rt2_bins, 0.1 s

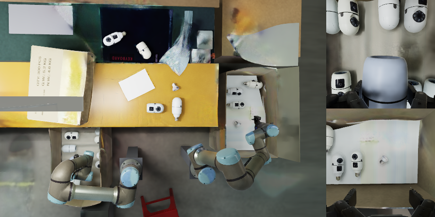R 307 -627 600, 0 1 -100, -100 1 0, 87. L -9 695 205, 15 2 -99, -99 1 -15, 69. Camera 520 190 2660, -4 -8 -100, 0 -100 8

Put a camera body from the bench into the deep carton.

0 128 128 128 128 128 128 0 126 129 125 128 127 127 172
